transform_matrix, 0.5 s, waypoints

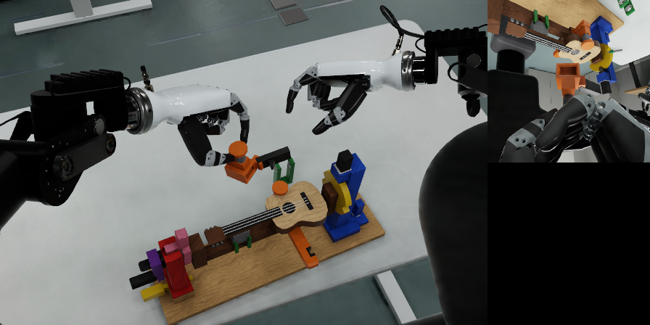R 447 -43 262, -43 89 -14, 90 42 -8, 49, tips -47 117 181, -49 185 196, -52 124 145, -72 130 134, -91 136 124. L 411 67 275, -54 -61 -59, 70 -71 10, 25, tips 52 112 185, 55 174 196, 55 125 144, 76 130 135, 96 133 126. Camera -14 172 858, 56 -15 -82, -26 -97 0
right matrix: 0.011 0.903 -0.429 0.447 0.158 0.422 0.893 -0.043 0.987 -0.078 -0.138 0.262; gripper: 0.049; thumb: -0.047 0.117 0.181; index: -0.049 0.185 0.196; middle: -0.052 0.124 0.145; ring: -0.072 0.130 0.134; little: -0.091 0.136 0.124
left matrix: 0.479 0.696 -0.535 0.411 0.357 -0.711 -0.606 0.067 -0.802 0.099 -0.589 0.275; gripper: 0.025; thumb: 0.052 0.112 0.185; index: 0.055 0.174 0.196; middle: 0.055 0.125 0.144; ring: 0.076 0.130 0.135; little: 0.096 0.133 0.126

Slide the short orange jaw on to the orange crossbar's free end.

right matrix: 0.034 0.844 -0.536 0.448 0.166 0.524 0.835 -0.010 0.986 -0.117 -0.122 0.262; gripper: 0.055; thumb: -0.047 0.117 0.180; index: -0.049 0.184 0.196
left matrix: 0.490 0.670 -0.558 0.408 0.327 -0.734 -0.595 0.063 -0.808 0.109 -0.579 0.283; gripper: 0.000
